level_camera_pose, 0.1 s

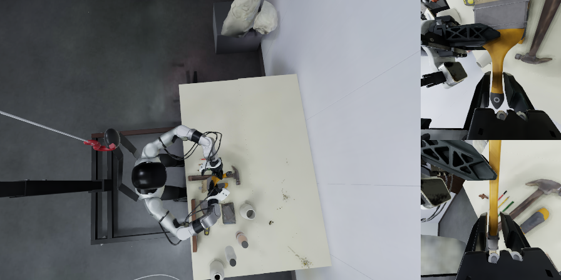R 28 1191 -9, 2 54 84, 68 61 -41, 20. L 68 1159 23, 36 67 -65, 16 64 75, 21. Camera 1360, 1 98 19, 100 -1 0
R507798248502554584568561459020 L517790256536567435516564575021

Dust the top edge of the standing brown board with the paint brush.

R507798248502554584568561459000 L517789255535566433517566574000
